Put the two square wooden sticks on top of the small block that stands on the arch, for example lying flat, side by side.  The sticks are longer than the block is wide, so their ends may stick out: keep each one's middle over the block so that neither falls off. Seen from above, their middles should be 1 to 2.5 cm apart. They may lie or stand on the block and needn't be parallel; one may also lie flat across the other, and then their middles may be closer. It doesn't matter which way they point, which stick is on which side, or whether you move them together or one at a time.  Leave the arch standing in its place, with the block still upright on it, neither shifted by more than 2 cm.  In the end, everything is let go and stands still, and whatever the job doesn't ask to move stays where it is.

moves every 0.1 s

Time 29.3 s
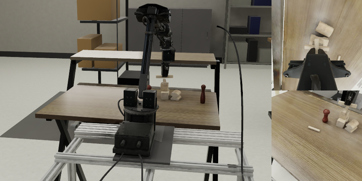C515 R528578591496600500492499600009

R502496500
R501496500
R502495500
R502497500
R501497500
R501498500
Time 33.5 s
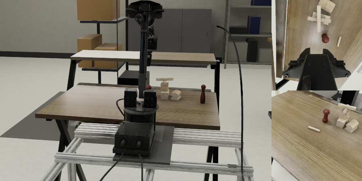C515 R510566591495600501491498600033

hold
hold
hold
hold
hold
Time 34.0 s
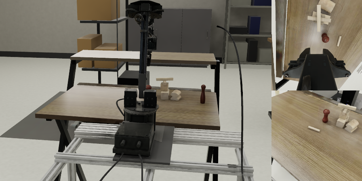C515 R510566591495600501491498600033

hold
hold
hold
hold
hold
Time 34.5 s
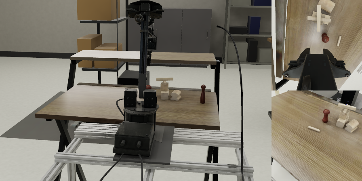C515 R510566591495600501491498600033

hold
hold
hold
hold
hold
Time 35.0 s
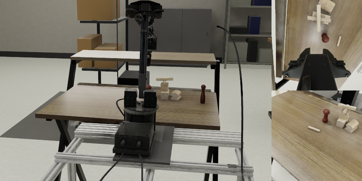C515 R510566591495600501491498600033

done
